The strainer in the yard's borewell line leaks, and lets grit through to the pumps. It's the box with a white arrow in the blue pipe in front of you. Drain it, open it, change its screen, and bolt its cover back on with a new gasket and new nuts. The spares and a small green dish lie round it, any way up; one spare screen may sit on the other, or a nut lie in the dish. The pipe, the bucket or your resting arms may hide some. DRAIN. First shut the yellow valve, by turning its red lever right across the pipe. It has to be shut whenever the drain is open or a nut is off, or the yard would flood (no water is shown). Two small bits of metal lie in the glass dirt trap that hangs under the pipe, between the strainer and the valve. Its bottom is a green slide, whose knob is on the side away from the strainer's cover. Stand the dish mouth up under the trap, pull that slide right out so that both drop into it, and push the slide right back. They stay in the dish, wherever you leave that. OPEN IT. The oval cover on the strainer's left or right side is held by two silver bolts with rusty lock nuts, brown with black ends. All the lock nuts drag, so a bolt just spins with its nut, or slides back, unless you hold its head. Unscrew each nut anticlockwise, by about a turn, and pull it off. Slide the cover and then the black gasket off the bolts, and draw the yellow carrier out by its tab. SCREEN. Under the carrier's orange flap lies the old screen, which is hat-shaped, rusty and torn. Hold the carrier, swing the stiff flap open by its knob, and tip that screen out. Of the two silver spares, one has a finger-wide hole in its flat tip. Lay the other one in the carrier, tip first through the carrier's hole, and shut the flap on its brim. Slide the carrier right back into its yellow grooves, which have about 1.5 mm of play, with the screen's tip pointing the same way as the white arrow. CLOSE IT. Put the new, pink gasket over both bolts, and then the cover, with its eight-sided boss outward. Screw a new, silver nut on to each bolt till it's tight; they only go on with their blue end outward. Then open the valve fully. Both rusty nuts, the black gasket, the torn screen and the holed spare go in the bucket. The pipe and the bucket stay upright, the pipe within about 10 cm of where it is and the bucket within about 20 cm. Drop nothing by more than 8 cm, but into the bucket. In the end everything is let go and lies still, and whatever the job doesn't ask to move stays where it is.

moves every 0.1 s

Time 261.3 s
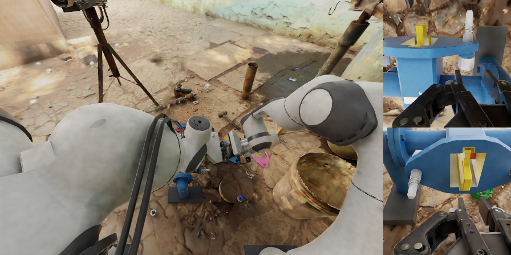C550 R528690353414552497497501600030e583550300 L503672331496600507504507400036e463530252

R560505502499489488540
R556507504498485484540
R552508505498482481539
R549510506498481479530
R548511506498481478520
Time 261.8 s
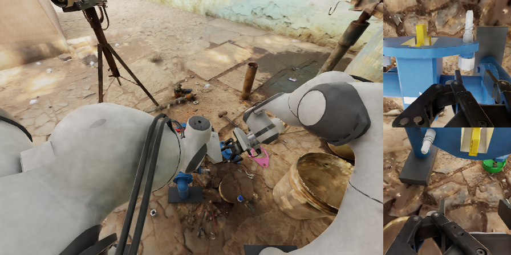C550 R542692353425564483481504598073e583550300 L503672331496600507504507400036e463530252

R550513505498481478511
R552515506499481478500
R555516506499481478500
R556517507500480478500
R557517508501480478500
